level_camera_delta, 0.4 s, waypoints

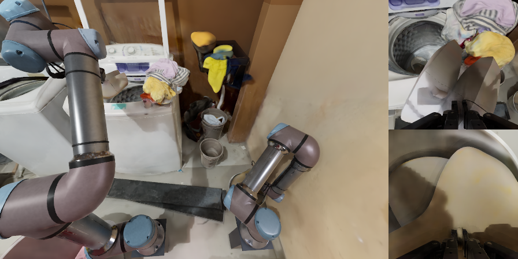R 496 1235 505, 0 100 0, 5 0 100, 9. L -411 348 609, 18 91 37, 97 -9 -23, 9. Camera 1420, 1 73 68, 100 -1 0

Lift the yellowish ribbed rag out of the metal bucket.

R500500501500500500491 L406513650525495490491
